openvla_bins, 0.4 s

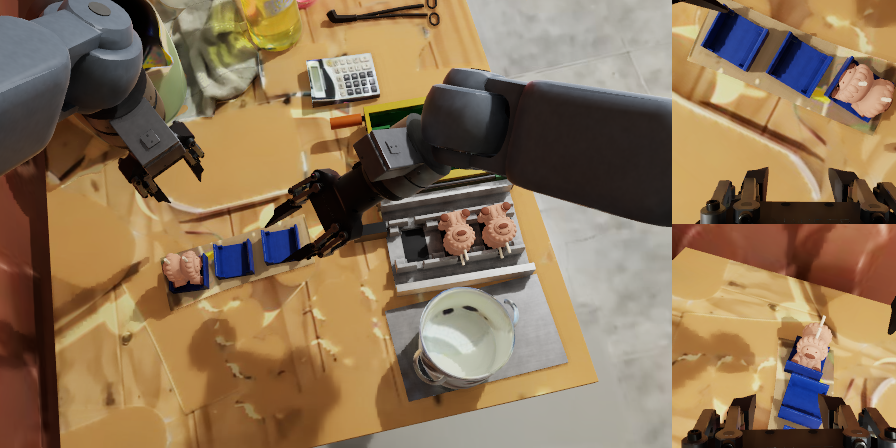R -71 22 805, -70 44 57, -42 -89 17, 47. L -204 -48 847, 7 35 94, -78 60 -17, 47. Camera 868, -7 -35 -93

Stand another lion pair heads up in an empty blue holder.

163 127 130 163 138 80 118 128 128 128 128 128 128 119
